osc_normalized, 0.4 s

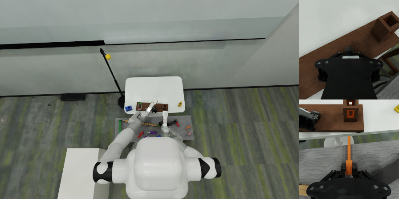R 355 -98 53, 56 -6 -82, -11 -99 0, 11. L 503 -27 24, 55 -40 -73, -59 -81 0, 0. Camera 37 14 1368, 38 0 -93, -4 -100 -2

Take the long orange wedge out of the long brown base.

[-0.001, 0.002, -0.001, 0.000, 0.000, 0.000, 0.27, 0.000, 0.000, 0.000, 0.000, 0.000, 0.000, 0.98]
